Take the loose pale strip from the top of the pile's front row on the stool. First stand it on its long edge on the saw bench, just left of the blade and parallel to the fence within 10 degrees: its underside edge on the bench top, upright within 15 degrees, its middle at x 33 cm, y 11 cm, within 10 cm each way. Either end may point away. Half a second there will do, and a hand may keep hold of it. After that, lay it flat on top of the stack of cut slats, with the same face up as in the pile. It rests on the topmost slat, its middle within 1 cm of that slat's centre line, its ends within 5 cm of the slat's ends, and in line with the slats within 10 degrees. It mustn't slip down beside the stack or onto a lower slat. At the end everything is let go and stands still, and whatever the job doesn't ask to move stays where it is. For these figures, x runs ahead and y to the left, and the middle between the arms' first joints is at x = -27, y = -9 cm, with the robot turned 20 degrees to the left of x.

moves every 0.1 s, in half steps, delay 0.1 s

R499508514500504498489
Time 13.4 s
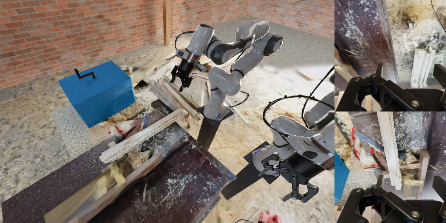C549 R512646419459588477550500413088e649603480 L589646284458587475551499414089e710602374

R498514528499510496489
R493528556500518492492
R492540582501528488500
R489554612502538484500
R486564634502544480500
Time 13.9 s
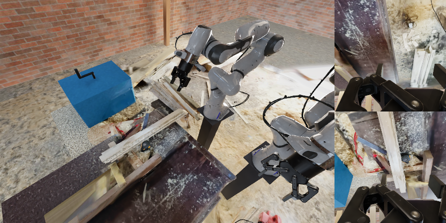C549 R511651427461590479541496409077e650603477 L589646284458587475551499414089e710602374

R484572652503552476500
R484580660502556472500
R483584664503558470500
R481586666503558468500
R479586665503560468500
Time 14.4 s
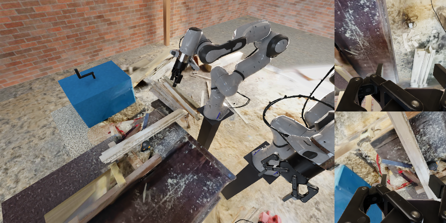C549 R509665454470595489509491401077e648598466 L589646284458587475551499414089e710602374

R474584668503560470500
R474588670505560470500
R475594673505558470500
R482602670504556472500
R488606670504554472500
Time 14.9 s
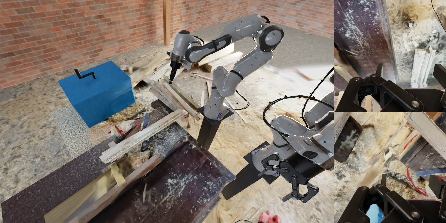C549 R508681481483598495472491404077e631585459 L589646284458587475551499414089e710602374

R497614666504550474500
R504618663505548477500
R514626657505546479500
R521630652506544481500
R527634642504540484500
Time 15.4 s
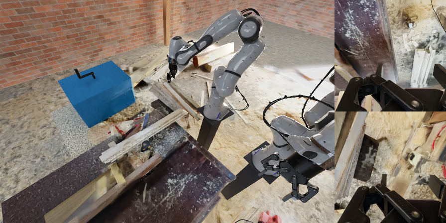C549 R511702507494600498445495417077e605577461 L589646284458587475551499414089e710602374

R533638637503538486500
R540642630503532488500
R549646628505528489500
R556652623506524491500
R563654621508520492500
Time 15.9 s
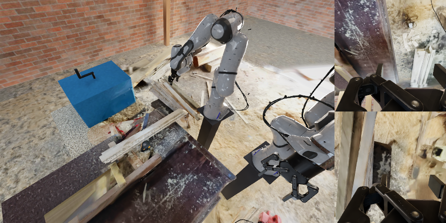C549 R519726527497600497427496432077e576580467 L589646284458587475551499414089e710602374

R566658615506518491500
R567660612504518493500
R562662608503518495500
R560662606503520497500
R551670594502518498500
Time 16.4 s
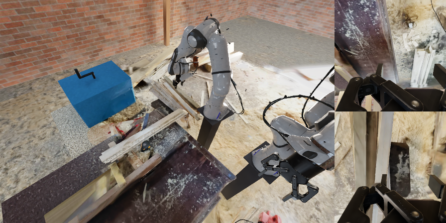C549 R533752544500600499418500442077e552595481 L589646284458587475551499414089e710602374

R541678583502514500500
R524672565502510500500
R511664550502506500500
R500640537
R491620529
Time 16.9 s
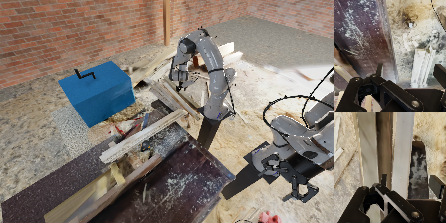C549 R541780553502600498414501448077e545616501 L589646284458587475551499414089e710602374

R488588524
R489562522
R491536521
R494520519
R494510517
